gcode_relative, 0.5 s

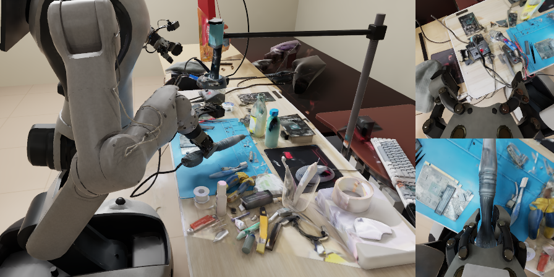R 288 -92 54, 48 26 -84, 48 -88 1, 27. L 257 450 212, 75 -30 -58, -40 -92 -3, 121. Camera 112 -942 618, 17 84 -51, 98 -20 0

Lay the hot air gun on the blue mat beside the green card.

T1 G91 G1 X-23.9 Y-21.5 Z-6.4 A-0.3 B0.2 C-17.7 S0.0
